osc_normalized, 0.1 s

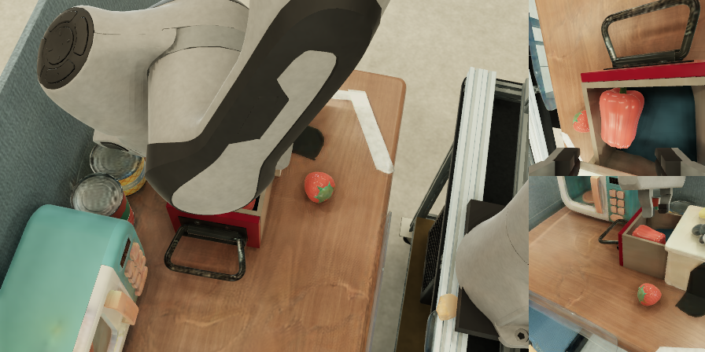R 364 -22 125, -37 -22 -90, 93 -8 -36, 52. Camera 241 316 796, 10 -43 -89, -97 -22 0

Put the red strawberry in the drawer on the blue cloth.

[-0.097, -0.020, 0.045, -0.001, -0.023, -0.206, -0.35]
